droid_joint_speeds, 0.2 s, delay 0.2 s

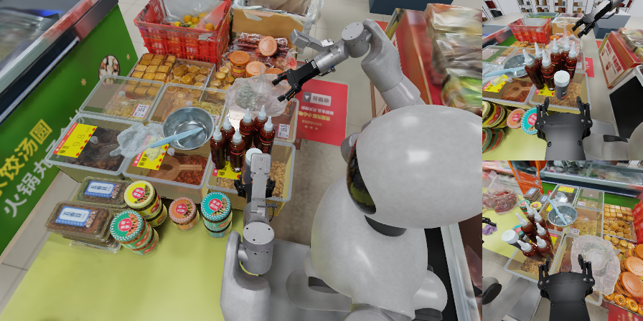R joints -66 45 105 -123 50 60 68, 255 -434 400, 75 28 -59, 36 -93 1, 71. L joints -55 32 47 -132 -87 64 11, 276 -108 352, 15 -85 -50, -98 -18 0, 71. Camera 245 245 992, 11 -54 -84, -98 -21 1

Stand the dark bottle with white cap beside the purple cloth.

[0.00, 0.00, 0.00, 0.00, 0.00, 0.00, 0.00, 0.00, -0.07, 0.06, 0.07, -0.01, -0.06, -0.09, 0.02, 0.00]
